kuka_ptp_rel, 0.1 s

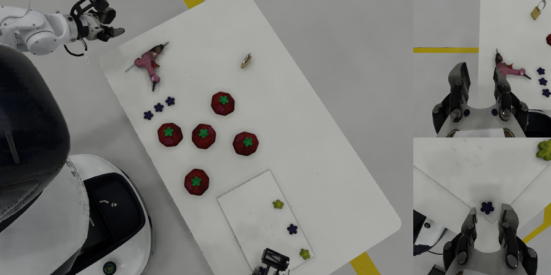R joints -61 -10 42 -91 -28 -17 32, 349 -436 37, 31 21 -93, 57 -82 1, 45. L joints 127 -30 -104 -117 29 15 -6, 356 434 152, 82 2 -58, 2 -100 0, 55. Camera 306 -177 1107, 10 17 -98, 86 -52 0

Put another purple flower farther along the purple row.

R: PTP_REL {A1 0.05, A2 -0.10, A3 0.03, A4 0.12, A5 -0.04, A6 -0.10, A7 0.05}
R: GRIP(46.0)
L: GRIP(55.6)
